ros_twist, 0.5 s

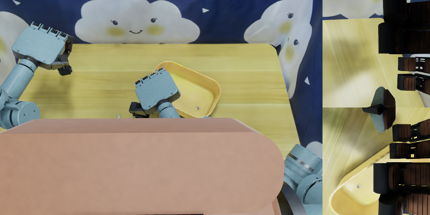R 399 0 90, -7 -23 -97, -100 4 6, 7, tips -70 -82 99, -69 -100 105, -45 -104 99, -14 -82 62, 5 -92 52. L 508 274 167, 2 15 -99, 100 9 4, 21, tips -72 82 101, -70 109 105, -48 122 106, -12 82 60, 8 91 52. Camera 8 -14 846, 44 -2 -90, -1 -100 1

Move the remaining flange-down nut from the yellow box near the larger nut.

right_twist: {linear: {x: -0.030, y: 0.036, z: -0.010}, angular: {x: 0.02, y: -0.06, z: 0.27}}
right_gripper: {position: 0.007}
right_thumb: {thumb_x: 0.000, thumb_y: 0.000, thumb_z: 0.000}
right_index: {index_x: 0.000, index_y: 0.000, index_z: 0.000}
right_middle: {middle_x: 0.000, middle_y: 0.000, middle_z: 0.000}
right_ring: {ring_x: 0.000, ring_y: 0.000, ring_z: 0.000}
right_little: {little_x: 0.000, little_y: 0.000, little_z: 0.000}
left_twist: {linear: {x: 0.000, y: 0.000, z: 0.000}, angular: {x: 0.00, y: 0.00, z: 0.00}}
left_gripper: {position: 0.021}
left_thumb: {thumb_x: 0.000, thumb_y: 0.000, thumb_z: 0.000}
left_index: {index_x: 0.000, index_y: 0.000, index_z: 0.000}
left_middle: {middle_x: 0.000, middle_y: 0.000, middle_z: 0.000}
left_ring: {ring_x: 0.000, ring_y: 0.000, ring_z: 0.000}
left_little: {little_x: 0.000, little_y: 0.000, little_z: 0.000}
